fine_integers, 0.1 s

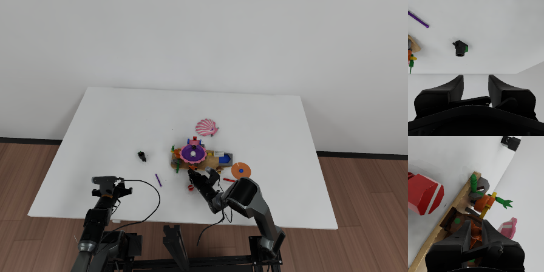R 317 14 67, 80 51 -33, 4 50 87, 14. L 216 314 175, 81 7 -58, -7 100 2, 33. Camera -156 -22 1053, 57 -2 -82, 1 -100 3
31748,1366,6728,6046,19942,11263,1414,21636,31388,17530,-677,21951,641,3326

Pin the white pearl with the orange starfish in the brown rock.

32019,1410,6630,5837,19939,11393,864,21640,31384,17532,-676,21951,641,3294
